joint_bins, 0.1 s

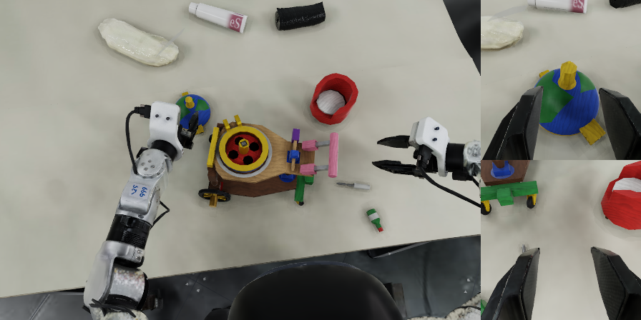R joints -44 -70 42 40 53 -9 73, 313 -245 84, 40 74 -54, 88 -47 0, 40. L joints -53 37 -28 30 -44 15 -3, 459 115 68, 88 -34 -32, -36 -93 0, 44. Camera 94 49 686, 37 -5 -93, -13 -99 0

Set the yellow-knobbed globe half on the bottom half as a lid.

138 131 127 134 128 116 130 125 128 128 128 128 128 128 128 132
